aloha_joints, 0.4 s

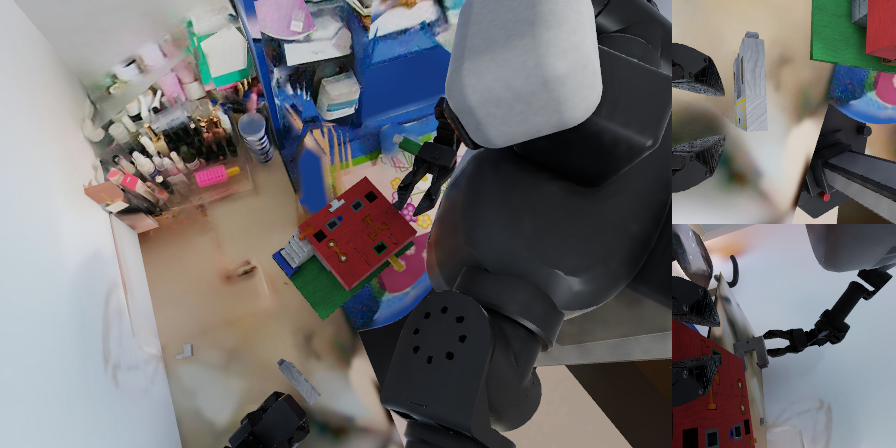R joints -23 -60 96 -87 -51 -55 43, 151 -76 140, 0 100 0, 97 0 -26, 28. L joints -51 102 -99 -106 4 -26 -42, 153 390 89, -13 -46 -88, -96 28 0, 40. Camera 111 304 1000, 17 -30 -94, -86 -51 0
[-0.883, 1.775, -1.732, -1.846, 0.069, -0.453, -0.740, 0.44, -0.395, -1.049, 1.682, -1.513, -0.895, -0.960, 0.746, 0.31]

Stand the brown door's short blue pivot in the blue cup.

[-0.906, 1.864, -1.677, -1.987, -0.234, -0.245, -0.722, 0.21, -0.395, -1.049, 1.682, -1.513, -0.895, -0.960, 0.746, 0.31]
